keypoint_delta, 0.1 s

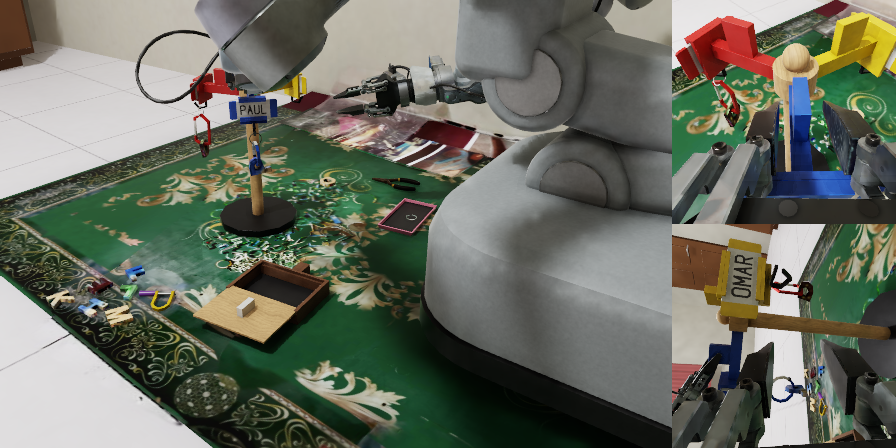R 6 437 1348, -98 19 -1, 18 96 23, 35. L -169 367 1241, -14 47 87, 99 0 16, 31. Camera 696, 0 48 88, 100 1 0

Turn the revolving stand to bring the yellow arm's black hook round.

R520508497504530485510516494 L493501501512499499503499501
